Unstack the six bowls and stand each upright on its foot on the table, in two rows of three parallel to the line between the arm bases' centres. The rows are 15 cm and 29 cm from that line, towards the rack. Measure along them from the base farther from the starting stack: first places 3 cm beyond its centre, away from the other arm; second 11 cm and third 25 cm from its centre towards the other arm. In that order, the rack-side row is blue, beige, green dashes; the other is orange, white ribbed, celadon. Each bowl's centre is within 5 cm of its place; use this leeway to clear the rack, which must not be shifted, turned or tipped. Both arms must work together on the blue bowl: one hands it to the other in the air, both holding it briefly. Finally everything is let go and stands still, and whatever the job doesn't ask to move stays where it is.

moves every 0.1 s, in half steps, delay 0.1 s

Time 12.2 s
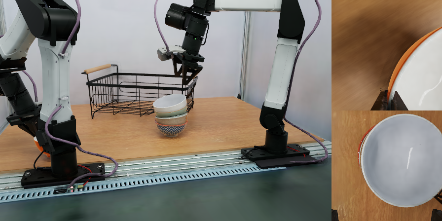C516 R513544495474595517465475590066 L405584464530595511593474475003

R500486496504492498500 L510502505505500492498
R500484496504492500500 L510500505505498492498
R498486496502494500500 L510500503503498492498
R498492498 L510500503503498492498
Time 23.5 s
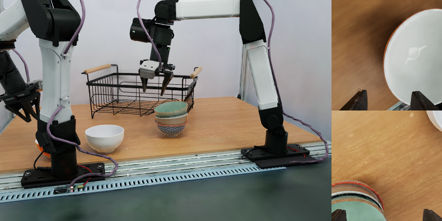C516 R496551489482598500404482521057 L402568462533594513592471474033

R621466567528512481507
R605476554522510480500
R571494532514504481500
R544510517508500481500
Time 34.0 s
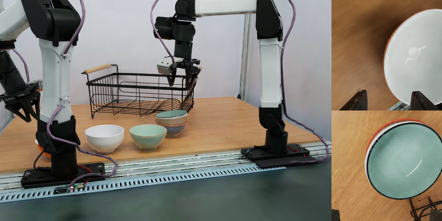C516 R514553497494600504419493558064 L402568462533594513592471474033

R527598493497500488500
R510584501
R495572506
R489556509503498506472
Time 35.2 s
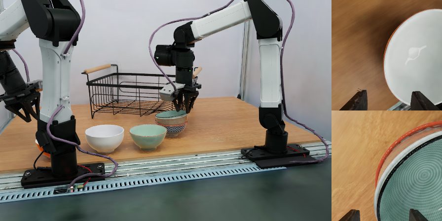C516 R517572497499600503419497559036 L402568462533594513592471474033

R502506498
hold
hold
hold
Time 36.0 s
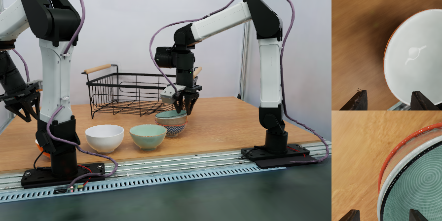C516 R517573497499600503419497558019 L402568462533594513592471474033

R500500500500500500481
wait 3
R500480500
R500464500
R500440500
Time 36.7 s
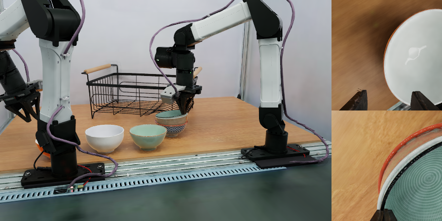C516 R517573497499600503418498558002 L402568462533594513592471474033

R500418500
R498410502
R500412500
R506438497
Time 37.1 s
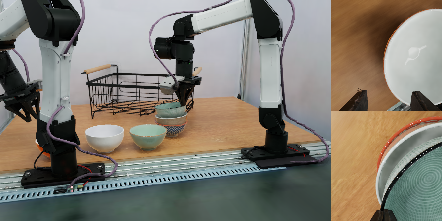C516 R516563497499600503418497558002 L402568462533594513592471474033

R506458497
R506478497
R502480498
R498480502
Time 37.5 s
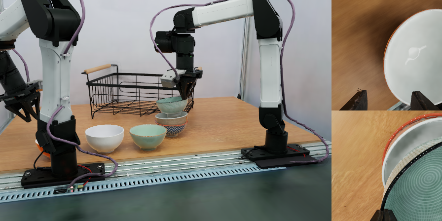C516 R517560497501600502418499558002 L402568462533594513592471474033

R496480504
R494482503
R496486502
R498492500
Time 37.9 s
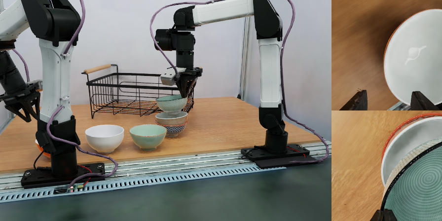C516 R517558497499600503418498558002 L402568462533594513592471474033

hold
hold
hold
hold
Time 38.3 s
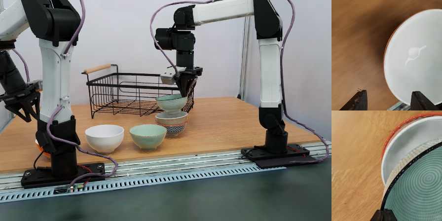C516 R517558497500600503418498558002 L402568462533594513592471474033

R461484504504510504498
R425468508505520509498
R382458513509532513498
R362466507509540513498
R363494505507546509498
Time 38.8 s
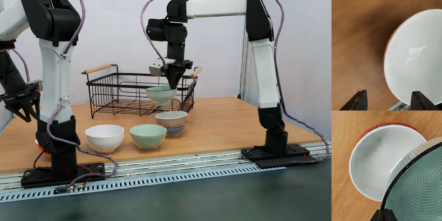C516 R501551500491599508425488565002 L402568462533594513592471474033

R368514510505550507498
R406562514504542500498
R438600515502534496498
R473616507502524496498
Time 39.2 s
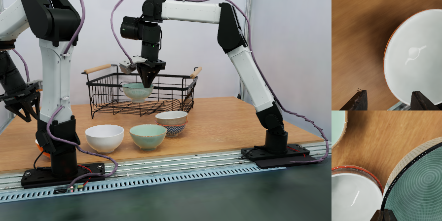C516 R484556502492599511439486578002 L402568462533594513592471474033

R479616506504516500498
R475610505506508505498
R471598507507504509498
R469578507507502511498
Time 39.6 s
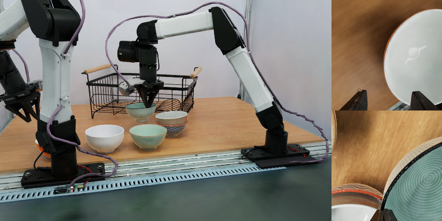C516 R485572502497599510443490582002 L402568462533594513592471474033

R473566505507502511498
R477546504505502509498
R482532502505502507498
R486522500504502504498
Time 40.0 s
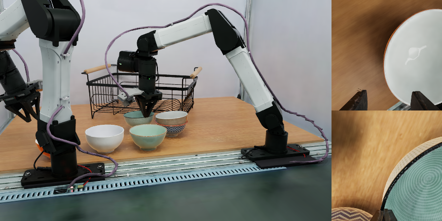C516 R483578503494599511444487582002 L402568462533594513592471474033

R490520499
R494522497
R494522497
R496520496
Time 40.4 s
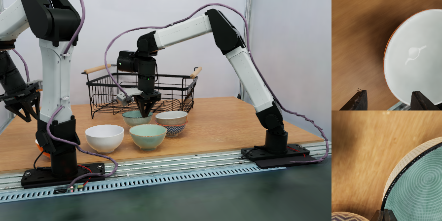C516 R482579503492599512444486582002 L402568462533594513592471474033

R496516496
R498510496
R498504498
hold
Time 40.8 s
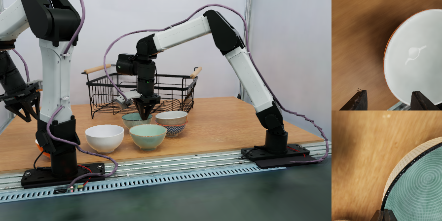C516 R482580503492599513445485582002 L402568462533594513592471474033

hold
hold
R502500500500500500525
R502500498500500500525
R505472494500500500524
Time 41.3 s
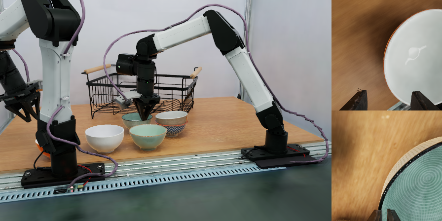C516 R482580503492599513445485582026 L402568462533594513592471474033

R509446489
R526418487498502500505 L539494512504510502500
R540394488500504502500 L580488527506522505500
R585388493502510504500 L624480540509536507507
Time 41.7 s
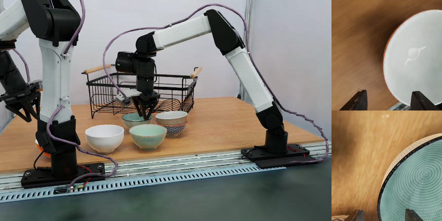C516 R483577502494599513445486582032 L405567464533594511591472470033

R625384497503516506500 L646474546513538509507
R656392505505522509500 L650474546513536507509
R670406510503524506500 L648478548511532507505
R666424524504526504500 L643482550510528505507
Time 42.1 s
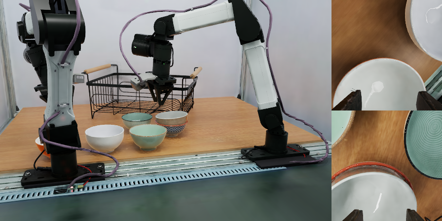C516 R501561501489598517452480585032 L430562472530595509579481442044

R662436528502526502500 L641482553509526507505
R654448545502524500500 L634478561513524509507
R650452561502522498500 L631472573517524512505
R634464583500516498500 L630470580521524514507
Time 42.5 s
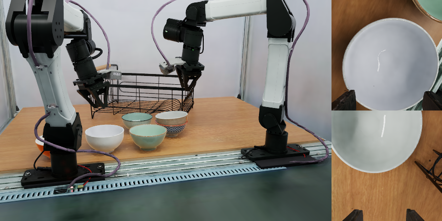C516 R523552509489597521468476592032 L455560477529596502562483423051

R618474597498510498500 L632472583521524514505
R593488611498504498500 L636470581523526513507
R567488622498498502500 L636470581525528513500
R536490613500492504500 L636470579525532511507
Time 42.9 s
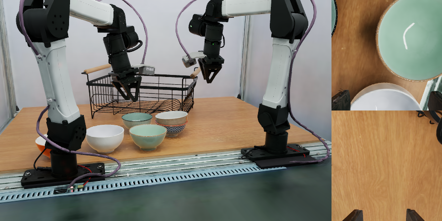C516 R542549528495597524481476595032 L478556486524597502545490411059

R517494600499490506500 L635470577525534511500
R502492559499488506500 L612474566521528510505
R493486529501488508500 L587480554517524510500
R491482511501490508500 L541488533513516509500
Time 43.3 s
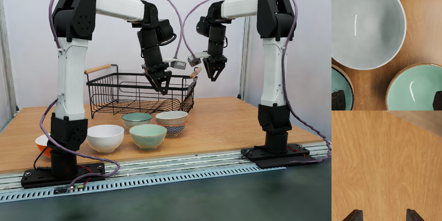C516 R545551540496597522480477595032 L499553496523597506530499405065

R491482505501492508500 L512490519509510507500
R493482505503494508500 L493494509507504507500
R494484503501494508500 L493492509508502505500
R496486504501496506500 L497492514510502503500
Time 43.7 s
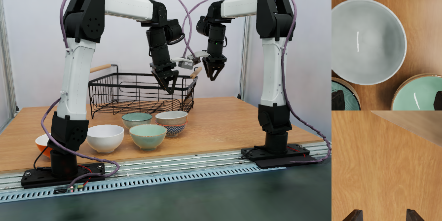C516 R544550540493597522478477595032 L501553496521598505527499404065

R496488502 L497492514510502503500
R500494500 L499492512508502501500
L501492510506500501500
R502500498 L501494506
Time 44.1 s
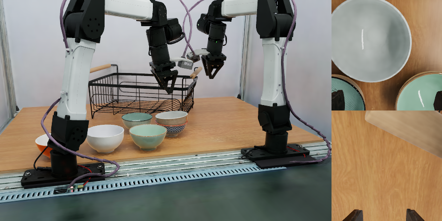C516 R543549540491597523477475594032 L500552497519598507526502403065

L502496504
R502500498
hold
hold
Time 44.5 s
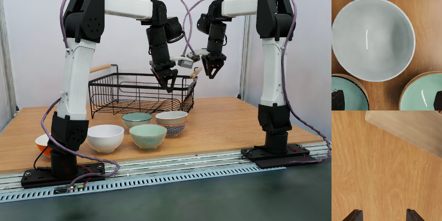C516 R543549540491597523477476594032 L501551498519598509526504404065

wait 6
L513528489498500504500
L526554479495500510500
L537584470492500515500
L538606464490496521500
L527610477492494519500
L517602488494492515500
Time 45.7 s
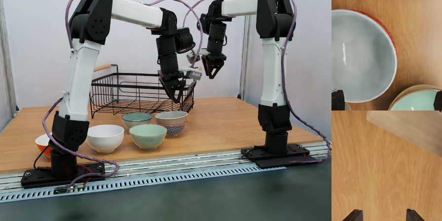C516 R543549540491597523477476594032 L507564492512599504523501403065

L506586505499492510500
L501576512499492506500
L499564512502494504471
L497554510500494502471
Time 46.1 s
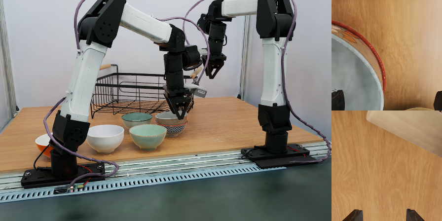C516 R543549540491597523477476594032 L509574492509600503523501403056

L495538506500496502481
L494526503
L492518501
L488518499497496506500
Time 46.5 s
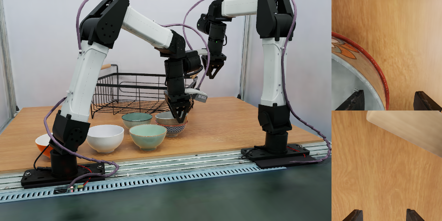C516 R543549540491597523477476594032 L510577493511599504524502403037

L486518498497496506500
L486518498497496506500
L488516499497496506500
L490512499
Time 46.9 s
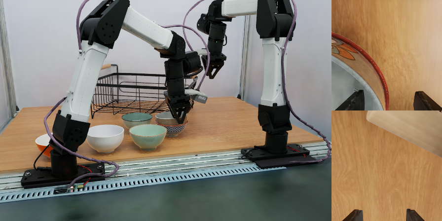C516 R543549540491597523477476594032 L510578492509600503524501403037

L494506501
L496502502
L498498502
hold
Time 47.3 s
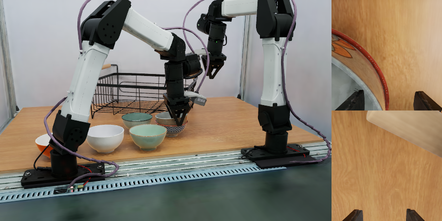C516 R543549540491597523477476594032 L509579493508600503525501403037

hold
hold
L500498500500500500464
L500498500500500500464
L500498500500500500481
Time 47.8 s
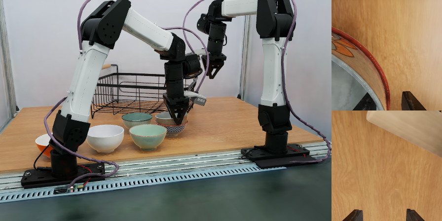C516 R543549540491597523477476594032 L508579493507600504526503404004

L504500496
L504500496
L504500496
L504500496
L502500496
L504500496
L502500496
L502500496
L502500496
L502500496
L502500496
L502500496
L502500496
L502500496
L502500496
L502500496
L502500496
L502500496
L502500496
L502500496
hold
L502472496
L502446496
L492408499498498498498
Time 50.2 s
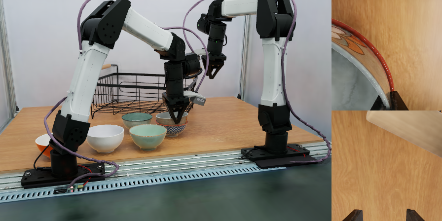C516 R543549540491597523477476594032 L509578492508600501526499403004

L475376511506492503498
L430366519509478509498
L387362520513464513498
R496506465510488505513 L339382519512450517498
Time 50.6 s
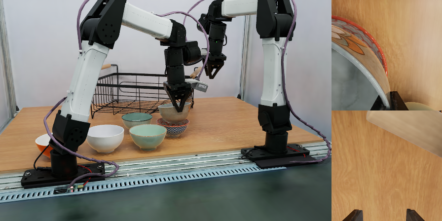C516 R543549540491597523477476594032 L507565491510599497529494405004

R489510430521476512513 L317396518514440522498
R475518395527460515519 L309424520516436524498
R450512386534444518511 L301456513511434527498
R424518399531432515513 L302492511509434531498
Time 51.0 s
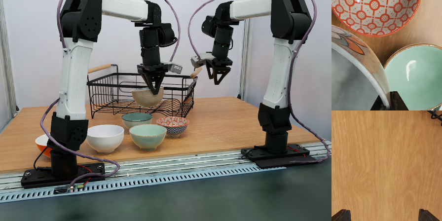C516 R544551525483594529467467588055 L483554493508600498555494417004

R417534409521428508506 L305510513511436531498
R410542420512426501507 L336542512513446530498
R408546422507426495500 L364566515515458526498
R409544426503428492500 L409580522520472522498
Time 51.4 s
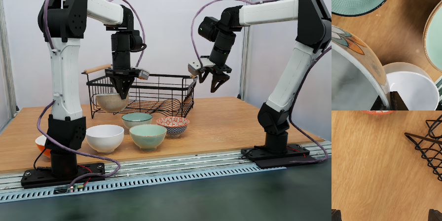C516 R534555510472592528440460570064 L460562490500600492576495436004

R411546428499430488500 L438582532522482518498
R426546442496440485500 L459574540526488517498
R437546453496448485500 L469572543527492515498
R455528471497466494500 L470560539524492517498
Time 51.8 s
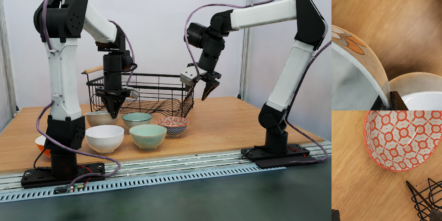C516 R525560500472594518420467550064 L456577489500600493579496439004

R466512484500476500500 L470550539522492517498
R473504493500484504500 L470528539520492518498
R476504495500488504500 L470514533516492518498
R476504495500488504500 L469510527512492517498
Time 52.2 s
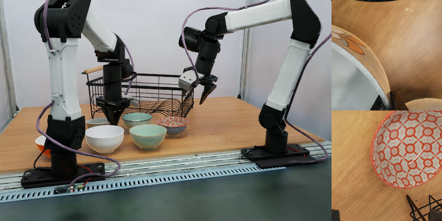C516 R523562498472595517417468545064 L455582491499600498580499439004

R476504497500490504500 L470508521510494517498
R478504498500490502500 L470508519508494517498
R484502498500494502500 L470508517508494517498
R490498499 L470506515506494517498
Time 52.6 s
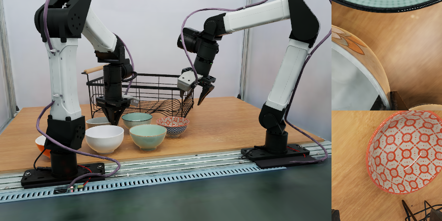C516 R521563498471595515415468542064 L455582492499600500580501440004

R496496500 L473506511506494515498
R500496500 L473506509504494515498
L473506507504494515498
L475504505502494514498
